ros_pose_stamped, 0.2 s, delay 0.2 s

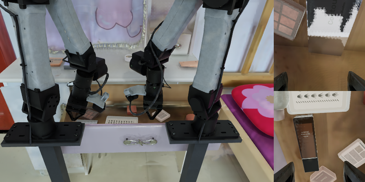R 158 -99 -52, 3 0 -100, 99 -11 3, 60. L 182 192 -66, 12 32 -94, -99 1 -12, 71. Camera -411 -3 413, 84 -5 -55, -5 -100 3
right_pose: {position: {x: 0.1583, y: -0.0985, z: -0.0519}, orientation: {x: 0.744, y: 0.668, z: 0.013, w: 0.009}}
right_gripper: {position: 0.0604}
left_pose: {position: {x: 0.1819, y: 0.1918, z: -0.0662}, orientation: {x: -0.699, y: 0.694, z: 0.071, w: 0.157}}
left_gripper: {position: 0.0708}

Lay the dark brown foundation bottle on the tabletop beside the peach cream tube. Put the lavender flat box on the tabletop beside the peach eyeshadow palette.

right_pose: {position: {x: 0.1412, y: -0.1035, z: -0.0606}, orientation: {x: 0.725, y: 0.689, z: -0.010, w: 0.002}}
right_gripper: {position: 0.0606}
left_pose: {position: {x: 0.1757, y: 0.1900, z: -0.0745}, orientation: {x: -0.676, y: 0.713, z: 0.078, w: 0.170}}
left_gripper: {position: 0.0713}
